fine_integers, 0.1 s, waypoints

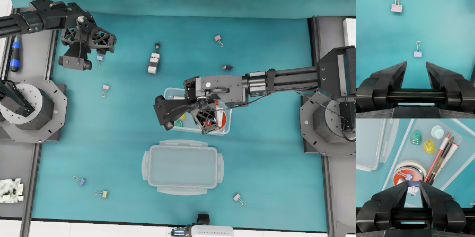R -2 -50 100, 0 -3 -100, 92 39 -1, 17. L 191 282 72, -1 1 -100, 12 99 1, 36. Camera -237 -1 969, 24 1 -97, 4 -100 0
-159,-4998,9951,17343,26051,-400,1744,19133,28224,7215,-1852,-31269,-213,3613

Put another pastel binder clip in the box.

789,-3263,10384,17059,26403,-265,0,19122,28234,7204,-1778,-31298,-241,3718
